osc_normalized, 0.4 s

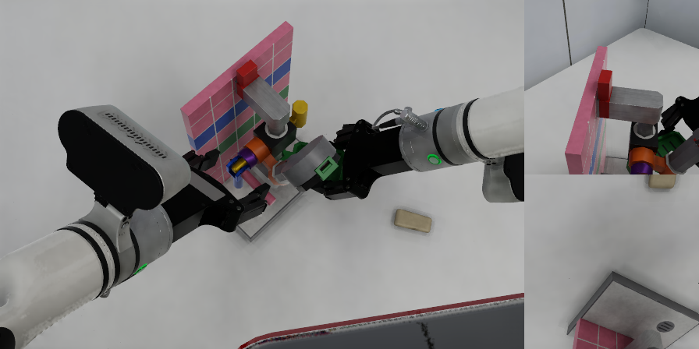R 361 -68 130, 23 55 -80, -93 37 -1, 46. L 326 49 233, 48 -57 -67, -72 -69 7, 58. Camera 100 55 831, 35 -6 -93, -16 -99 0

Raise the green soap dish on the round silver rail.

[-0.002, 0.001, -0.018, 0.060, -0.029, 0.005, 0.99, 0.000, 0.000, 0.000, 0.000, 0.000, 0.000, -0.90]
